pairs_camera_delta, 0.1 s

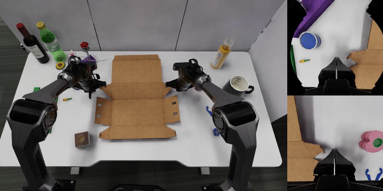R 168 -34 934, -3 23 97, 100 -1 3, 0. L -234 -24 916, -1 32 95, 100 -4 2, 0. Camera 853, 0 -45 -89

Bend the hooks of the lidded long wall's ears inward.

R: position x=-12 y=-9 z=+1 rotation rx=+0.0 ry=+0.9 rz=-0.9 | L: position x=+16 y=-11 z=+7 rotation rx=-0.3 ry=-0.1 rz=+0.0
